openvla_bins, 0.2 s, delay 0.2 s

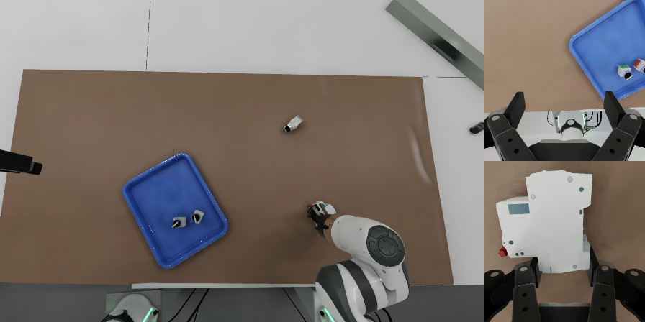R 257 213 715, -2 16 99, 53 84 -12, 46. L -425 15 383, -2 23 97, 100 5 0, 87. Camera 751, 2 -15 -99

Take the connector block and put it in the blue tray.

128 126 114 128 127 119 17 140 130 133 134 131 141 254
